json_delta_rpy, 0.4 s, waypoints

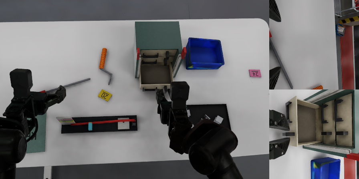R 503 -139 37, 77 1 -64, 2 -100 0, 18. L 531 282 46, 75 -6 -66, -7 -100 0, 96. Camera 174 11 858, 38 -4 -92, -2 -100 4

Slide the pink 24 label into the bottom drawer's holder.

{"right": {"position": {"x": -12.5, "y": -0.6, "z": 77.7}, "rotation": {"roll": 0.1, "pitch": -0.2, "yaw": 0.0}, "grip": 0.24}}
